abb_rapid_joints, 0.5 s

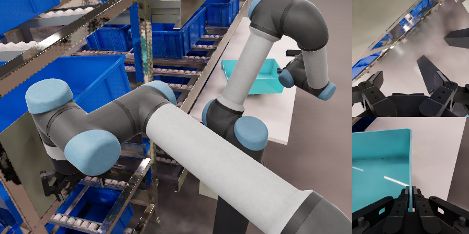R joints -300 -63 120 -171 -56 -45, -65 -886 156, 31 -58 -75, -92 -39 -7, 5. L joints -204 -117 115 -89 -91 17, 328 239 408, 1 -3 -100, -67 -75 1, 85. Camera -41 565 1011, 28 -71 -65, -93 -37 0
T_ROB_R: MoveAbsJ [-300.4,-63.0,119.6,-170.6,-55.8,-45.0], vmax, fine, tool0;
T_ROB_R: g_MoveTo 5.1;
T_ROB_L: MoveAbsJ [-204.0,-117.3,115.1,-89.0,-91.1,17.4], vmax, fine, tool0;
T_ROB_L: g_MoveTo 84.9;

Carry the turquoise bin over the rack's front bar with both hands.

T_ROB_R: MoveAbsJ [-301.1,-65.3,120.2,-167.9,-56.4,-46.2], vmax, fine, tool0;
T_ROB_R: g_MoveTo 0.0;
